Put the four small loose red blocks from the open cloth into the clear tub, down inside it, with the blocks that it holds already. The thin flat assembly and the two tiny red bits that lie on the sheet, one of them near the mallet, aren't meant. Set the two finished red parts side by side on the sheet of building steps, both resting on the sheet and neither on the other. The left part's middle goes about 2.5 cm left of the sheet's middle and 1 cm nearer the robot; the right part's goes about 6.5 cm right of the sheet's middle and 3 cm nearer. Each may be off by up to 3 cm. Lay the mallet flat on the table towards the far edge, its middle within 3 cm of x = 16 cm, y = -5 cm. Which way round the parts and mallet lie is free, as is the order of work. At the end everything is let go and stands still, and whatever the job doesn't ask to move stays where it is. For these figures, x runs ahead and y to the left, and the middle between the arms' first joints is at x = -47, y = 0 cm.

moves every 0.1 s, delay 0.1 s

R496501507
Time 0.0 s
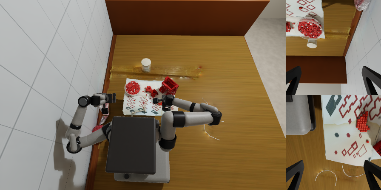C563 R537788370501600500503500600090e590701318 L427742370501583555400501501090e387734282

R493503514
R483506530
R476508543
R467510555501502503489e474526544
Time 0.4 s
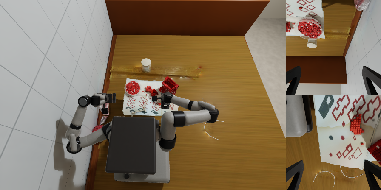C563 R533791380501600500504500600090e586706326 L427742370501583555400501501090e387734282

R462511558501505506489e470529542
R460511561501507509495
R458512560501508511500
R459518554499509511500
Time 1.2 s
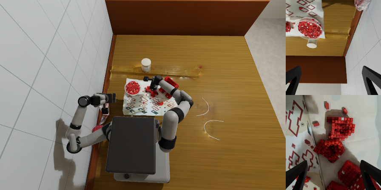C563 R510803429480598508529498596078e560729350 L427742370501583555400501501090e387734282

R481543511499503505500
R489531504500501503500
R495521501
R496508500
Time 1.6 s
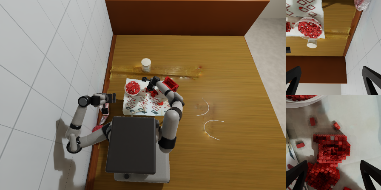C563 R507816431477597507531500595078e551737353 L427742370501583555400501501090e387734282

R497502501
R497500501
R497500501
R497500501
R497500501
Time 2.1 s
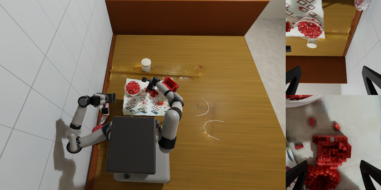C563 R506816432476597508531500595078e550737352 L427742370501583555400501501090e387734282

hold
hold
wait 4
R498506500
R497511501
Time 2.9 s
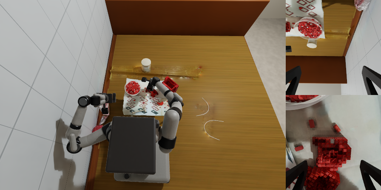C563 R506817432476597508531500595078e549738353 L427742370501583555400501501090e387734282

R494517500500501500500
R493519501500502500500
R493514500
R494509499
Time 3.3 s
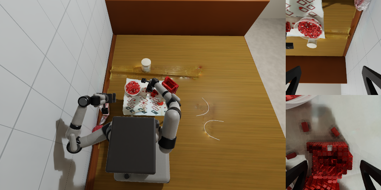C563 R504824433477597509533500594078e545740353 L427742370501583555400501501090e387734282

R497503500500500501460
R499501501500501500460
R500500500500501500460
R500500500500500500460
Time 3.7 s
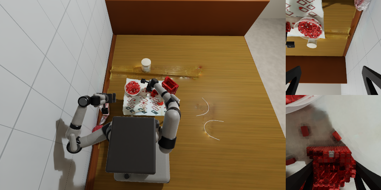C563 R503825433476597509533499594055e544741353 L427742370501583555400501501090e387734282

R500500499500500500460
R501500499499500500460
hold
R500493499
R500486499
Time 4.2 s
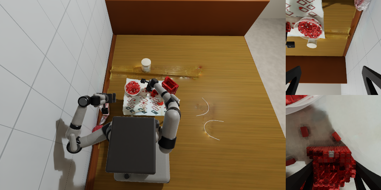C563 R503824433476597509534500594055e545740353 L427742370501583555400501501090e387734282

R492479487500495500490
R484473477501490500490
R476482458500481501490
R475492446500476500490
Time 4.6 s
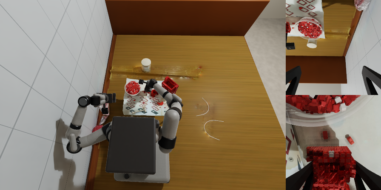C563 R496816424475597507520498598055e552739350 L427742370501583555400501501090e387734282

R491499436499472500490
R504498434499471500490
R526500444499476499490
R534502452500479499490
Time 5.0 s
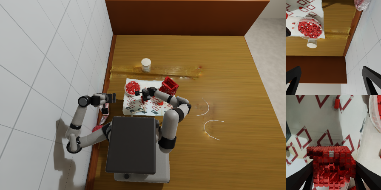C563 R493817397474596495480500598055e565735344 L427742370501583555400501501090e387734282

R528510467501486499490
R519516479501491499490
R506514491500495500490
R502511496
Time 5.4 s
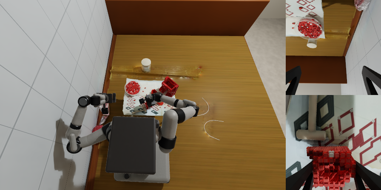C563 R501821387475597491466500594055e573732339 L427742370501583555400501501090e387734282

R502508500
R498504500
R498502501501499500519
R499501501501500500519
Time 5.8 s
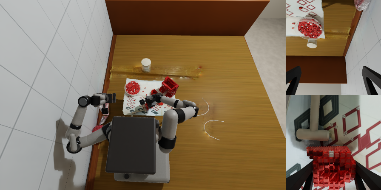C563 R501824387476597491466500594055e573733338 L427742370501583555400501501090e387734282

R499501500500500500517
hold
hold
hold
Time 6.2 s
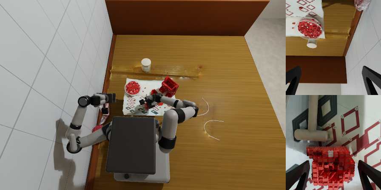C563 R501824387476597491466500594072e573732339 L427742370501583555400501501090e387734282

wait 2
R500492499
R500485499
R502476506501499499500
R505471514502498498500
R514478534505493493507
R520485551507488489507
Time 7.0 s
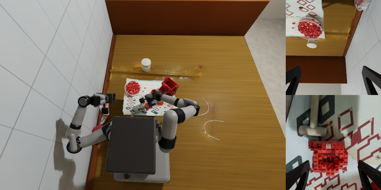C563 R503816391480598492461500592074e571728341 L427742370501583555400501501090e387734282

R525492566510484484500
R522493567511481483500
R514496555509485487500
R510498545507490491500
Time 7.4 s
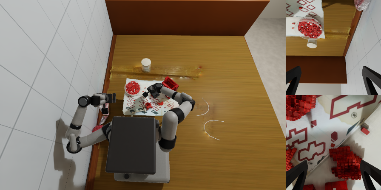C563 R515815416503600503441499581078e564725348 L427742370501583555400501501090e387734282

R505504526503494496500
R502507512
R499504504
R498502501
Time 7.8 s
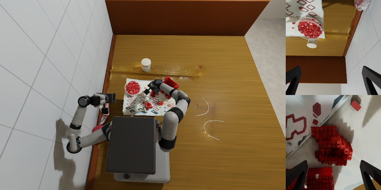C563 R517817422508600505438501578078e558726351 L427742370501583555400501501090e387734282

R498499501
R499499502
R500498502
R500498502
R500499501
hold
R500505502
R500511502500501500500
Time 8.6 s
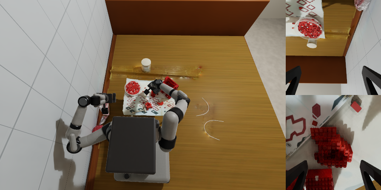C563 R517817423507600506437500578078e557727352 L427742370501583555400501501090e387734282

R499519501
R498523500500502500500
R498517500
R498510499
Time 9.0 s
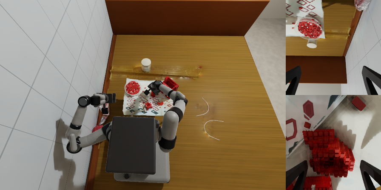C563 R517825424508600505439501579078e555730352 L427742370501583555400501501090e387734282

R499504501500501500460
R500502500500501500460
R500502499500500500460
R500502499500500500460
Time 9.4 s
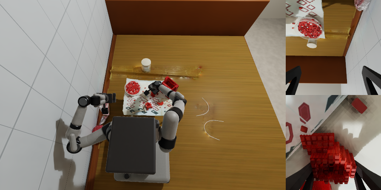C563 R517825424508600506439500579055e554731352 L427742370501583555400501501090e387734282

R500501499500500500460
R500501499500500500460
R499493499
R500485500
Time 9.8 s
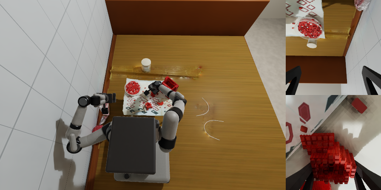C563 R517825424508600506439500579055e555730352 L427742370501583555400501501090e387734282

R503479493
R509474489
R521483469500497499490
R531491453499495499490
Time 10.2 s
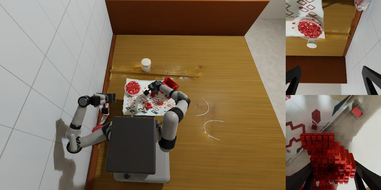C563 R517817418507600507437499577055e563725348 L427742370501583555400501501090e387734282

R530498438499493499490
R524498433500493499490
R510496440501493500490
R503497450501495500490
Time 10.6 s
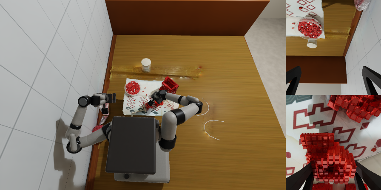C563 R524819389506600505428501570055e576718339 L427742370501583555400501501090e387734282

R501506470501497500490
R500513485
R503515496
R502513498
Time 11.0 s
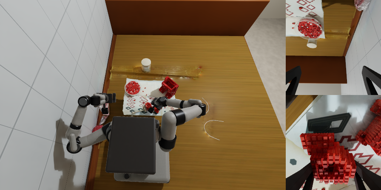C563 R524822381506600506426500568055e579717335 L427742370501583555400501501090e387734282

R499508499
R499505501
R500503501501500499518
R501502501501500499518
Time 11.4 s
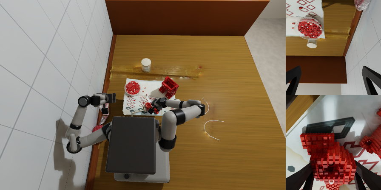C563 R523824381506600507426500568055e578719335 L427742370501583555400501501090e387734282

R501500500500500500517
hold
hold
hold
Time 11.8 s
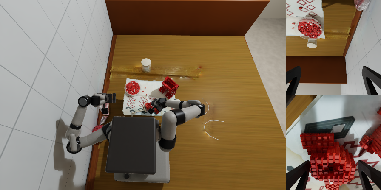C563 R524824381506600507426500568071e579718335 L427742370501583555400501501090e387734282

R501494500
R501488500
R498473499499502501500
R494461499498504503500
R479463496495510507460
R468469495493516511460
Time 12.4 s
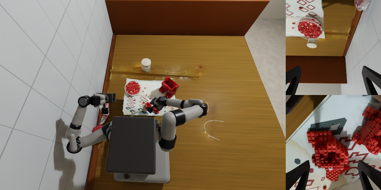C563 R520813381501600504432498573058e580715334 L427742370501583555400501501090e387734282

R449483487489521517473
R437493482486525521493
R435506480486524521500
R437512479487521520500
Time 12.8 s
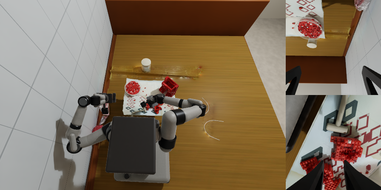C563 R499809377474596493461496592030e578723335 L427742370501583555400501501090e387734282

R455521484490515515500
R471528489493510510500
R489525495496506504500
R496517497498502502500
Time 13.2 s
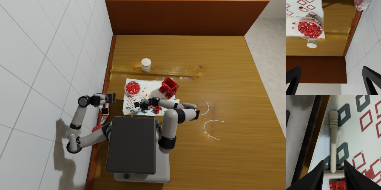C563 R486818373459591490477500597030e574736335 L427742370501583555400501501090e387734282

R496505499
R497501501
hold
hold
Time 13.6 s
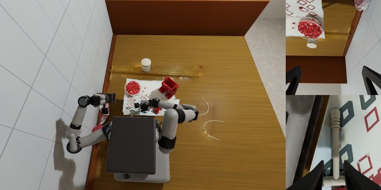C563 R485819373458590490477500597030e573739334 L427742370501583555400501501090e387734282

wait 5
R499504501
R497509501
R495511499
R494511498
R494509498
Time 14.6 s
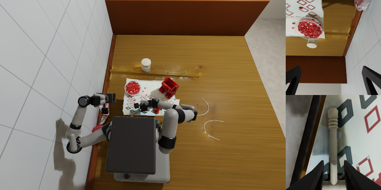C563 R484823374458590490477500597030e572741335 L427742370501583555400501501090e387734282

R496508498
R497505498
R498504498
R498502498
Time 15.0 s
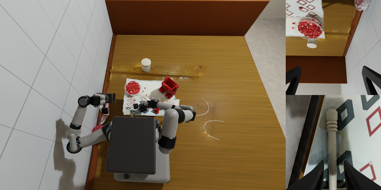C563 R483825374458590490477500597030e571743335 L427742370501583555400501501090e387734282

R498502498
R499501499500500499471
R500501499500500499471
R500501498499500500484
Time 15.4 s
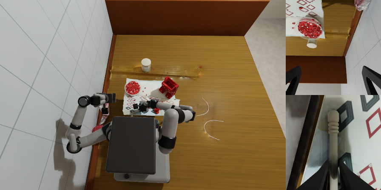C563 R482825374457590490477499597014e570743335 L427742370501583555400501501090e387734282

R501501499499500500487
R502501499499500499487
R502501499500500499487
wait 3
R500494499
R500487499
R500470500
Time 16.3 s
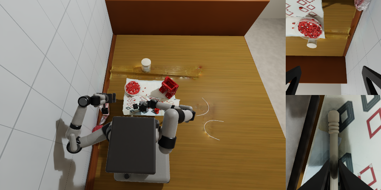C563 R482825373459590490477500597014e571741335 L427742370501583555400501501090e387734282

R499455502
R501456513501502501490
R507466522501505500490
R515478543503510500490
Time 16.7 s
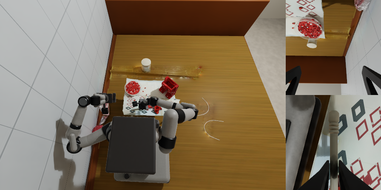C563 R483810377458590492480500598014e573736337 L427742370501583555400501501090e387734282

R519485556504513500490
R521493565505517499490
R521498565505520499490
R515497564505521501490
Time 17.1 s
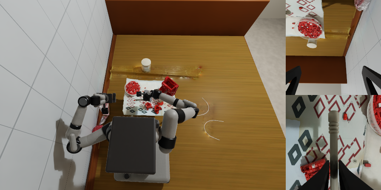C563 R493807401460591507503493600014e572735339 L427742370501583555400501501090e387734282

R516498564505522501490
R517500564505522500490
R516499564506522500490
R514503563506520500490
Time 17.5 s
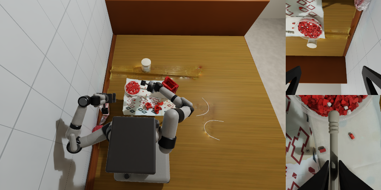C563 R503807427467591526535486593014e563740344 L427742370501583555400501501090e387734282

R513508560506518500490
R508523545504515501490
R502533533504511501490
R496536515502507501490
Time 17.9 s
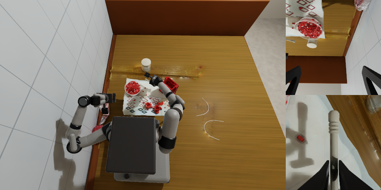C563 R511815448476589539555479581014e550743350 L427742370501583555400501501090e387734282

R494531505501505501490
R494517503502502502490
R495508504
R498503503
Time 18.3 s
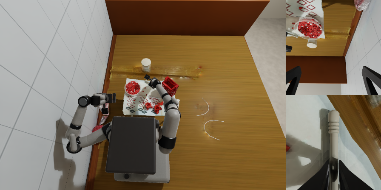C563 R510825448477589540558480579014e542746351 L427742370501583555400501501090e387734282

R498502502
R498501502501500500515
R499501502501500500515
R499500501501500500514
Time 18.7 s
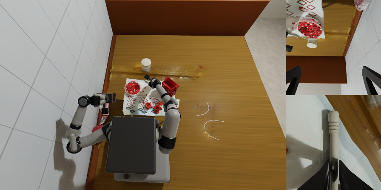C563 R510826448477589540558479579025e542746352 L427742370501583555400501501090e387734282

R499498502
R500498502
R500499502
hold
R500499502
R499499502
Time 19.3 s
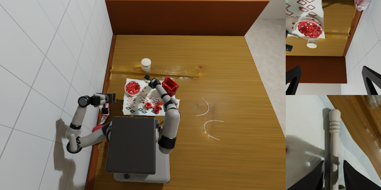C563 R510826448477588541558479579028e541746352 L427742370501583555400501501090e387734282

R499499501
R498499500
hold
hold
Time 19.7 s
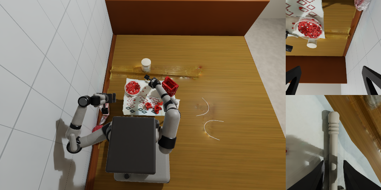C563 R510825449477588541558478578028e542746351 L427742370501583555400501501090e387734282

R501494499
R500487499
R494480494495508503500
R490479487491515504500
R480482482489521506500
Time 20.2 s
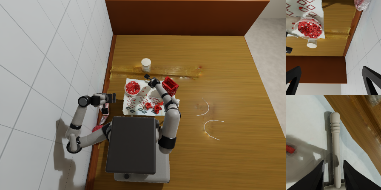C563 R509820445480590537567485573028e541747351 L427742370501583555400501501090e387734282

R471489478487526508500
R467501473487522508500
R467506472489517508500
R479509483493509505500
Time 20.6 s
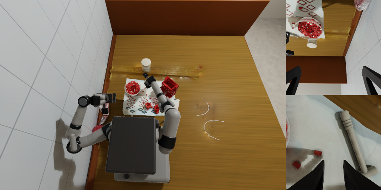C563 R499818437482594530588501548028e534751350 L427742370501583555400501501090e387734282

R489511492497503502500
R496507498
R499502500
hold
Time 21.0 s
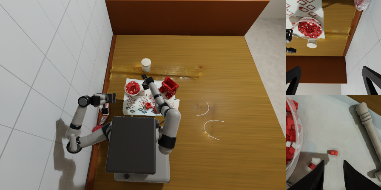C563 R496820435481594528589505546028e530753349 L427742370501583555400501501090e387734282

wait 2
R499506502
R497511504
R496512504
R495506506
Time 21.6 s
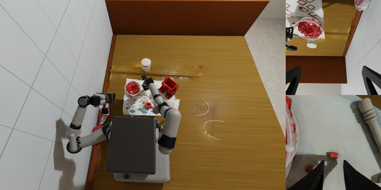C563 R496826436482595527589504545028e528752350 L427742370501583555400501501090e387734282

R495502506
R497502504
R498501503
R498500502
